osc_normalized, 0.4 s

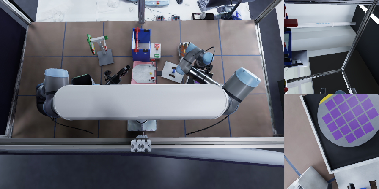R 398 -455 199, 16 3 -99, -78 62 -11, 31. L 354 96 345, 62 -72 29, -27 15 95, 42. Camera -141 -15 1607, 21 1 -98, -1 -100 -1

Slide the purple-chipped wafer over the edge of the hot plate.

[-0.187, -0.041, 0.004, -0.030, 0.128, 0.265, 0.32, 0.000, 0.000, 0.000, 0.000, 0.000, 0.000, 0.05]
